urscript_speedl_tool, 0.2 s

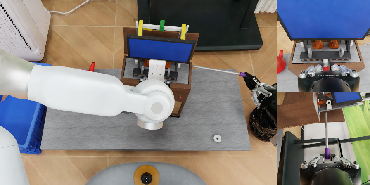R 365 745 415, -47 9 88, 9 -98 15, 14. L 54 741 396, 7 79 61, 99 0 -11, 15. Camera 1233, 0 90 43, 100 0 0

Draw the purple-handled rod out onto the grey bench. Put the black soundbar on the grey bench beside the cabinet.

speedl(in_tool([-0.061, -0.072, -0.026, 0.29, -0.08, 0.42]), a=5) # right
rq_move(255) # right
speedl(in_tool([-0.063, -0.081, -0.077, -0.06, -0.04, 0.00]), a=5) # left
rq_move(255) # left
